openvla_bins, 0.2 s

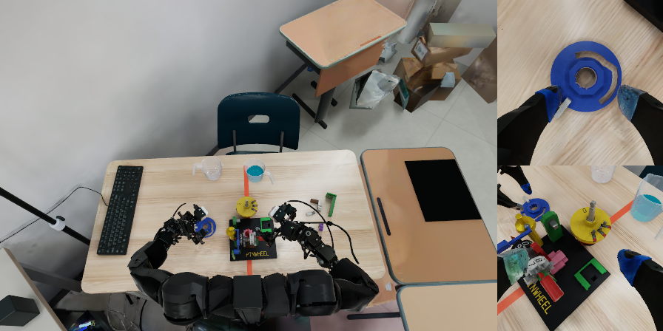R 63 198 1110, -66 -19 73, 62 -68 39, 91. L -193 255 1244, 39 15 91, 65 65 -39, 55. Camera 1242, -2 -50 -87

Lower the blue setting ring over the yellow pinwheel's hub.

128 128 128 128 128 128 254 129 130 132 128 128 128 154
